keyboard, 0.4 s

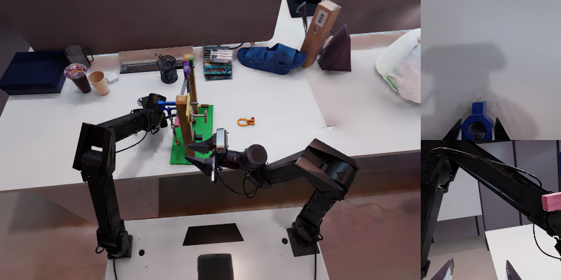R -72 632 346, -95 -29 6, 3 12 99, 37. L -245 837 602, -19 82 54, 94 1 33, 22. Camera 863, -2 85 52, 100 2 0

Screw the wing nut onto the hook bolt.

L> x22
